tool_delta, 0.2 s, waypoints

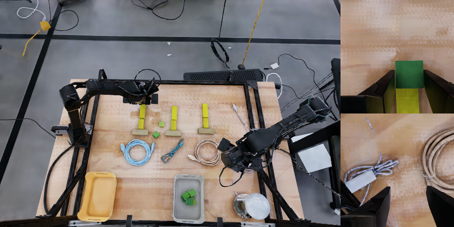R 292 915 197, -1 100 0, -87 -1 50, 37. L -144 1003 532, 2 92 39, 100 -1 -2, 27. Camera 1043, 1 91 41, 100 -1 0

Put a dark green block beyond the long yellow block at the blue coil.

R500500500500500500499 L492499510500500500487
